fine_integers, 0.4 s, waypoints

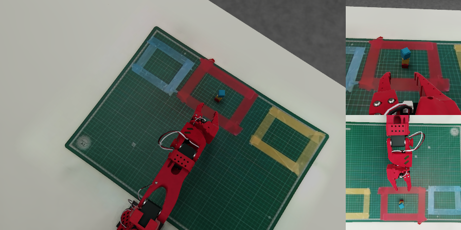R 323 29 101, 81 5 -59, 6 -100 0, 33. Camera 158 17 764, 15 11 -98, 59 -81 0
32325,2886,10060,-27766,-873,-14082,3280

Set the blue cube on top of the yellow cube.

31722,2693,10460,-27763,-873,-14086,3430
